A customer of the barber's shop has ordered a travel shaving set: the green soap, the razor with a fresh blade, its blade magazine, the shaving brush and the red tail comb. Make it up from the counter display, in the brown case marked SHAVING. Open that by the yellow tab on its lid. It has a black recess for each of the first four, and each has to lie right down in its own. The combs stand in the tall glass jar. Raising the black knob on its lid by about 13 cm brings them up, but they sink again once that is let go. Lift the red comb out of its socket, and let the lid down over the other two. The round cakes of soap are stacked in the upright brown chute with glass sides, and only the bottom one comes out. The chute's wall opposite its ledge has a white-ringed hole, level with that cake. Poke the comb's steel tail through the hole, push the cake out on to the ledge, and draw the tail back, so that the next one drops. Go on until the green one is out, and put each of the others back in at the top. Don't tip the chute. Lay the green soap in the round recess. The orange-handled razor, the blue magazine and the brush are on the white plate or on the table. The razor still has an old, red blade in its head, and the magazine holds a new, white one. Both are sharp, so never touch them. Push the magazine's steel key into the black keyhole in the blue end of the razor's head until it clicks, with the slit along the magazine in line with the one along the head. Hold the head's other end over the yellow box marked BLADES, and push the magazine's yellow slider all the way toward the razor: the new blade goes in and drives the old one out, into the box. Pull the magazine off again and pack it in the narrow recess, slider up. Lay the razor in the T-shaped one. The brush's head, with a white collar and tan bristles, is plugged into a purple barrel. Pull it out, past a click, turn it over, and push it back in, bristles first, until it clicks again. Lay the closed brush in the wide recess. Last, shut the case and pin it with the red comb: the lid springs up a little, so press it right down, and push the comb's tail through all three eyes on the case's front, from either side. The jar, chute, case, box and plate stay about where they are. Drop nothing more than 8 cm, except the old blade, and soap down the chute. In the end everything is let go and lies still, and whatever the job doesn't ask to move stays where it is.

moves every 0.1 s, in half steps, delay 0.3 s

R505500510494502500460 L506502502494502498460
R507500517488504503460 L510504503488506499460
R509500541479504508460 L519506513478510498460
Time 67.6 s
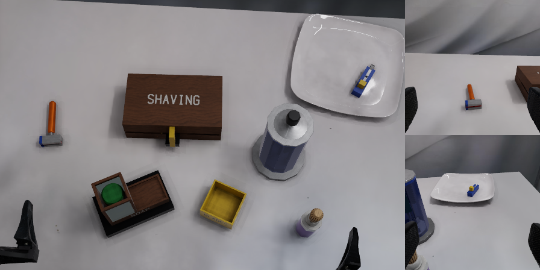C567 R574699294516522596598504483100 L418697307505513599600498495100

R511496563473504510467 L528502520470514498463
R514492579471504512480 L532500530468514496476
R517494587473506512494 L535500535468512496491
R514494575481506510500 L531500532474508496500
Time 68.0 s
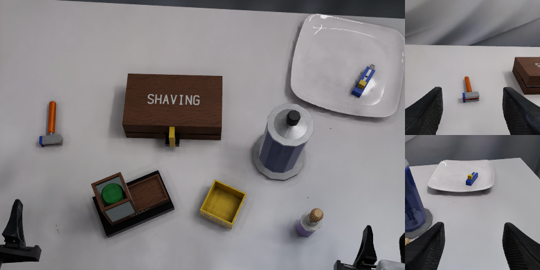C567 R575702297516534593598505482045 L420699308508522597600498492047

R516500575483508509500 L535500533478508496500
R516506579483508509500 L539500535478508498500
R519508585481506510500 L543500539478508500500
R517512589483506507500 L549498542478506500500
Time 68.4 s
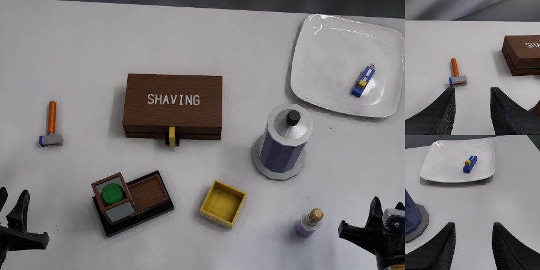C567 R577703309515551585597508478032 L425701313515541590599495486032

R517514589483506507500 L554502544478506500500
R517518587483506507500 L554506544476504500500
R515522585482506505500 L558514546474504502500
R513526585480506506500 L564518545474502502500
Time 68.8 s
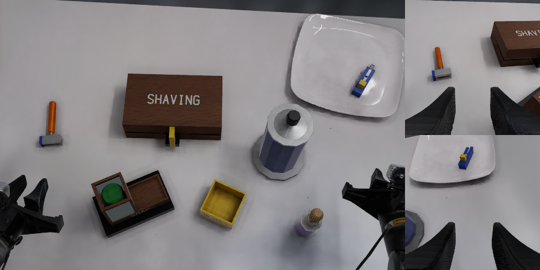C567 R580706322515563577596511473032 L432703318520554582598492482032

R510528583480506506500 L566522545474502502500
R510530581482506505500 L568522545476498504500
R508532580484506503500 L571524543476498506500
R508534580484508503500 L571524541478496506500
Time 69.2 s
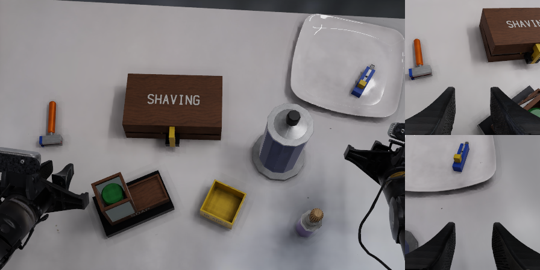C567 R583710337515571568594512467032 L442706326521566572598489481032

R506534580484508501500 L571526539481496508500
R506536580484508501500 L571530537483494507500
R506536578486508499500 L571530535483492507500
R506538576486510499500 L569532533485492509500
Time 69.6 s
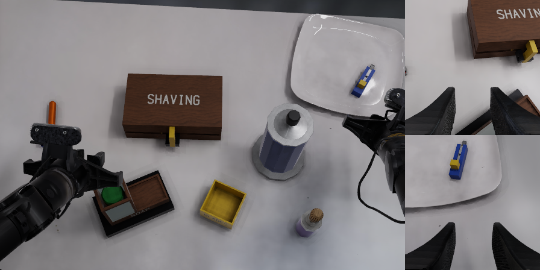C567 R584716350516578561592511462032 L454711333519577562598489483032

R506538576488512497500 L571532531485492511500
R506538576488512497500 L570534529485492511500
R506536572490510497500 L566532525487492509500
R505534562490510497500 L558530520487492507500
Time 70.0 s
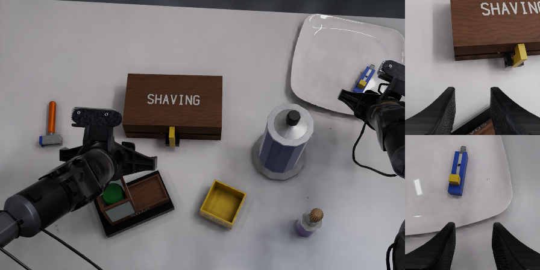C567 R586723363519583553590508456032 L466717338513583554599493488032

R504528550492508497500 L547526514488492507500
R503522540494506496500 L539522511490492505500
R502516532494504496500 L533516508492494505500
R502512528496504496500 L527512506494494502500
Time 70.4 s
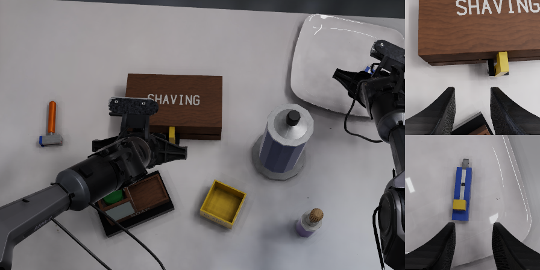C567 R587730375522585547587505450032 L477723343507587548600497491032

R500508524496504496500 L522510504494496502500
R500506520 L518508503496496502500
R499506518 L516508503
R501506516498502496500 L516506503496496502500
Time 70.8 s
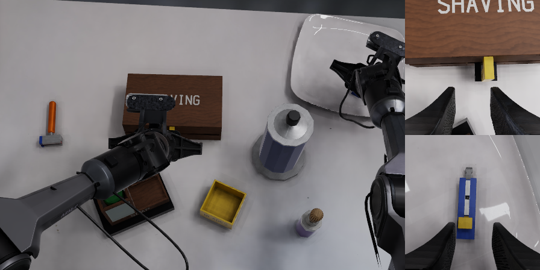C567 R587733380524587544585502448032 L482726345503589545600500494032

R499506516 L518506503
R499504514 L514504501
R499500510 L510502499
R500498506 L506500498
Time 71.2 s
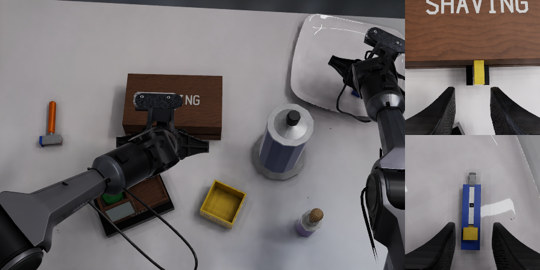C567 R587735383525587542585501447032 L484728346502590544600500495032

R500496502 L504500498
R500496502 L504498498
R500496502 L504498498
R500496502
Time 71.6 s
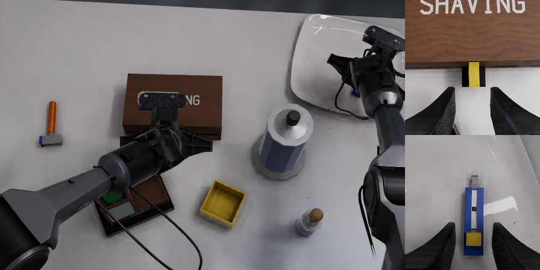C567 R587736384526587542584501446032 L486728346502590544600501495032

R500496502
hold
hold
hold
hold
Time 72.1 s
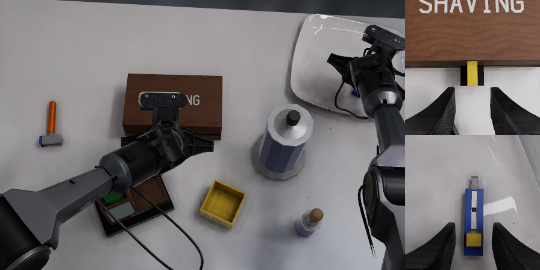C567 R587735384527587542584500446032 L486728346501590543600501496032

L501512508500500500495
L499520514500498500495
L499524518500498498495
L497518518500498498495
L501512518502500498495
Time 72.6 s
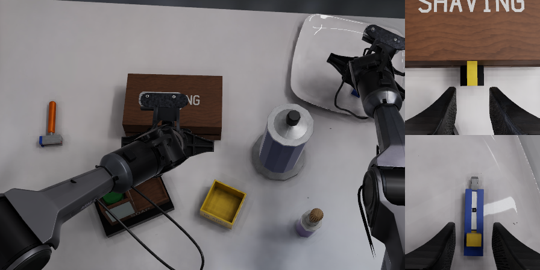C567 R587735384527587542584500446032 L486729346501590543600501496029

L501510518
L503512518
L501514518
L502512520
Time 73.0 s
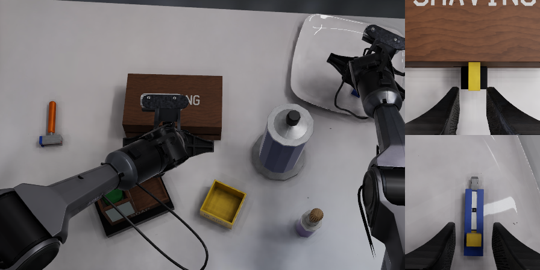C567 R587735384527587542584500446032 L486733347499591541600502497024

L501508518
L501502516506502498500
L501498514506502498500
L499496512
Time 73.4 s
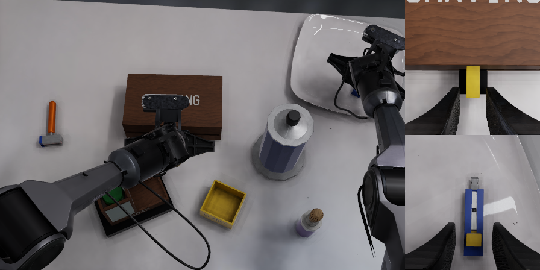C567 R587735384527587542584500446032 L486736348499591541600502497024

L499498510
L499498510504502498495
L497498508502502500495
L496500504500500500495
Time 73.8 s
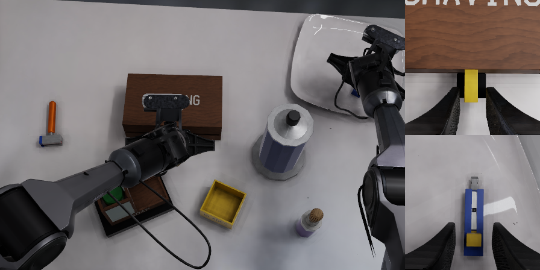C567 R587735384527587542584500446032 L486736349500591541600501497024

L496500500500500500495
L498500498500500500495
L500502498500502500495
L500500500500502500495
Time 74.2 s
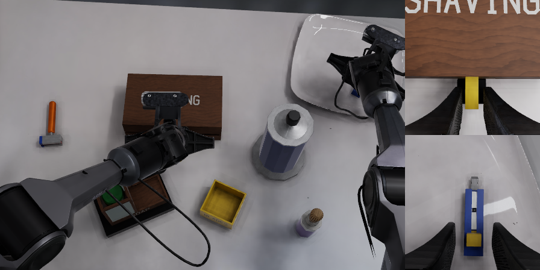C567 R587735384527587542584500446032 L486736350501590543600500497019

L500498500500500500495
L500498500500500500495
L500498500500500500495
L500498500500500500495
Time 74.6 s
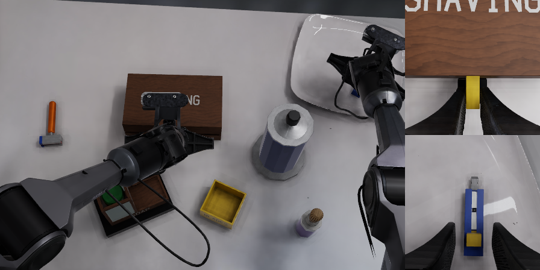C567 R587735384527587542584500446032 L486736350501591542600500497013

L502498500500500500495
L502498500500500500495
L502498500500500500508
hold
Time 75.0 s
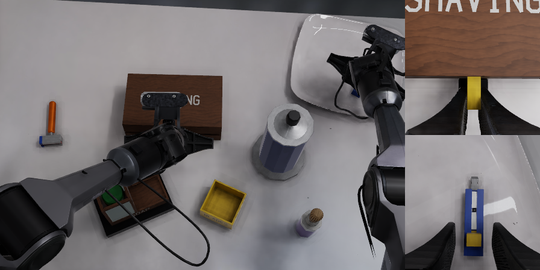C567 R587735384527587542584500446032 L486736350501591542600500497010

hold
hold
R507514508498502502500 L500486502502500500500
R511528513 L500474504504500500500
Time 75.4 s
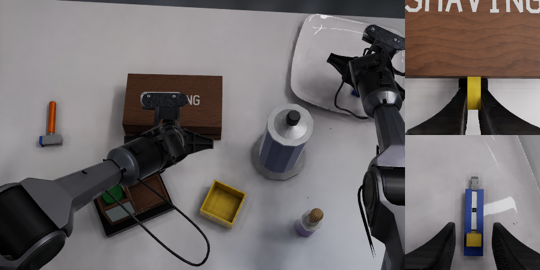C567 R587735384527587542584500446032 L486736350501591542600500497010

R513538515 L499458508506500500500
R513542515 L501442514508500499500
R513530513 L500430522510500499500
R513518511 L500426526510500499500
R509504509 L500426532512500499500
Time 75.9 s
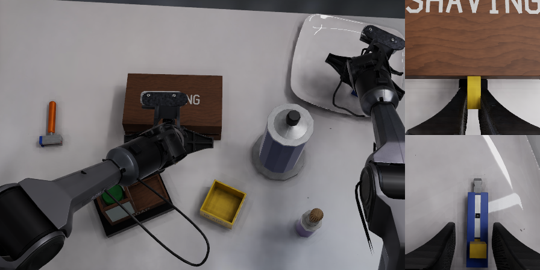C567 R588740386527587541584499446032 L486734350501590543600500497010

R507498508 L501424538512502499500
R506498506 L502424548514502497500
R506498504 L502424554516502497500
R506498504 L503426562520500496500
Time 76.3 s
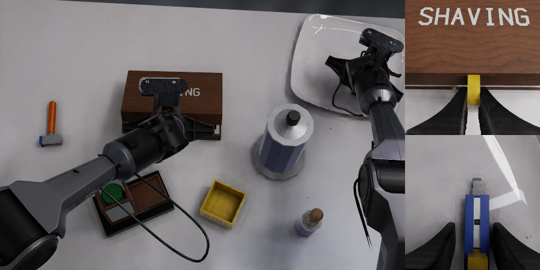C567 R589743387527588540584499446032 L486725354500589546600501498010

R506498504 L503432566522500498500
R504498502502500502468 L504442572522500498500
R502500502502500502468 L504450576524502498500
R500500500500500500482 L504458580524502498500
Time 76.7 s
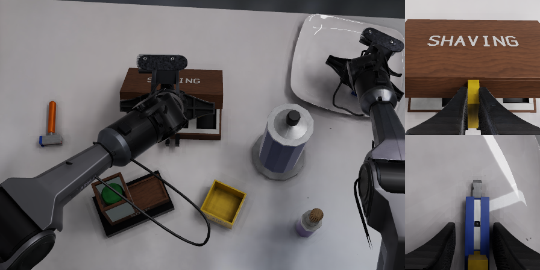C567 R589743388527588540584499446032 L486715362501585553600500497010

R500500500500500500481 L504466582524502498500
R500500498500500500481 L504472584524502498500
L504480584524502498500
L504490580522502500500
